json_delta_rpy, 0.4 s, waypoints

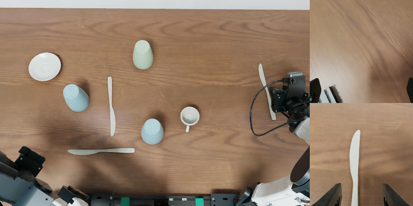R 378 -402 66, 79 6 -61, 10 -99 3, 43. L 99 410 160, 36 58 -73, 85 -53 1, 90. Camera 28 35 899, 34 -1 -94, 0 -100 1

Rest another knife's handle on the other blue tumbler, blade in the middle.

{"right": {"position": {"x": -7.2, "y": 5.5, "z": -39.3}, "rotation": {"roll": 0.9, "pitch": 1.9, "yaw": -0.5}, "grip": 0.48}, "left": {"position": {"x": 0.2, "y": 0.3, "z": 0.0}, "rotation": {"roll": -0.1, "pitch": -0.1, "yaw": 0.1}, "grip": 0.99}}
